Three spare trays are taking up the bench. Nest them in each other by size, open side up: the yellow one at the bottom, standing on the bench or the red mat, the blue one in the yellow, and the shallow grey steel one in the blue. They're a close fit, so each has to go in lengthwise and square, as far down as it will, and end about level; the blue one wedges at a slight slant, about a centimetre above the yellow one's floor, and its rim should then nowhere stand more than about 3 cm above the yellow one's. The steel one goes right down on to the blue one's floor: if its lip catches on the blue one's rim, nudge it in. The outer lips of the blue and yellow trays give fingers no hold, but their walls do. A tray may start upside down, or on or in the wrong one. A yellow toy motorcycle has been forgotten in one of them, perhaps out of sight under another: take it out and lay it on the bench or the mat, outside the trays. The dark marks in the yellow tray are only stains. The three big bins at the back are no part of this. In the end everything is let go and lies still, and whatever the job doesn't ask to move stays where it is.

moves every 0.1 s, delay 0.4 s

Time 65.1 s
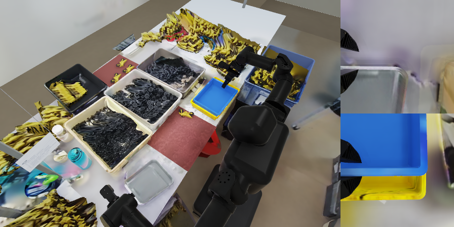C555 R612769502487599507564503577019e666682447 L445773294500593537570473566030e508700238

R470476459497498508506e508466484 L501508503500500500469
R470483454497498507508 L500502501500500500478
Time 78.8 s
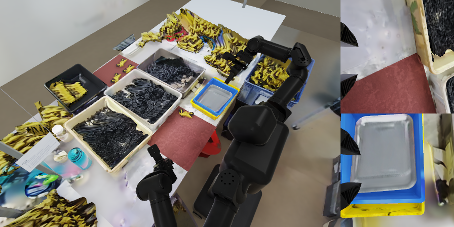C555 R606736482483598506564507577044e671660436 L488742332488587547586486549044e515689231

hold
hold
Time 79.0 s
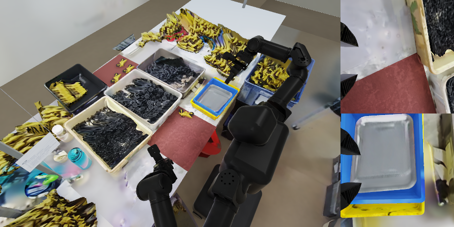C555 R606736482483598506563507577044e671660436 L488742332488587547586486549044e515689231

done
